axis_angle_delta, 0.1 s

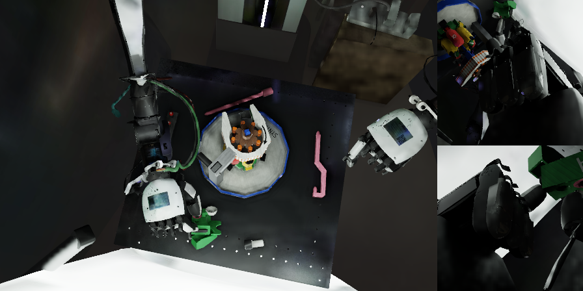R 632 -54 58, 15 77 -62, -92 -11 -37, 18, tips 20 92 71, 20 48 77, 16 74 8, 35 72 0, 52 73 -14. L 425 284 203, -14 -43 -89, 77 -61 18, 89, tips 30 -127 71, 26 -12 75, 20 -72 11, 36 -69 -3, 50 -67 -14. Camera 735 22 1182, -25 -5 -97, -22 98 0

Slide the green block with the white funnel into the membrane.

right position: 0.5 -1.0 1.1; rotation: -0.25 -0.81 -0.53 1.1; gripper: 4.8; thumb: -0.1 0.9 0.2; index: 0.0 -0.5 0.2; ring: 0.0 0.0 0.0
left position: 0.0 0.0 0.0; rotation: 0.81 0.06 0.58 0.1; gripper: 9.5; thumb: 0.0 0.0 0.0; index: 0.0 -0.1 0.0
